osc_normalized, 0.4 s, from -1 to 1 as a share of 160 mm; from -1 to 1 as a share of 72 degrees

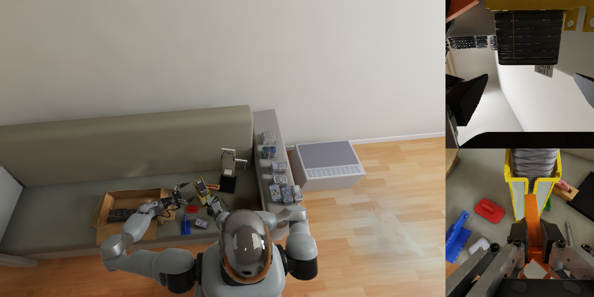R 403 120 177, 61 28 -74, 41 -91 0, 14. L 478 215 253, 41 -91 -2, 91 41 0, 98. Camera -102 50 1534, 56 -3 -83, -9 -100 -3

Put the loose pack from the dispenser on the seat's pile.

[0.000, 0.000, 0.000, 0.000, 0.000, 0.000, 1.00, 0.051, -0.118, -0.017, 0.003, -0.006, 0.000, -0.99]
